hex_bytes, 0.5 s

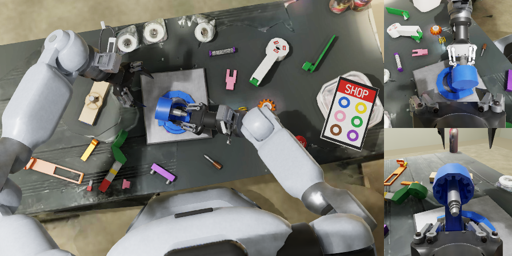R -64 1447 275, -84 50 20, 24 0 97, 30. L -121 1326 317, 56 82 -14, -23 0 -97, 81. Camera 1500, 0 99 16, 100 0 0

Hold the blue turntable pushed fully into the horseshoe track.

8228D68428068017FEFFF8008008008008008001A9
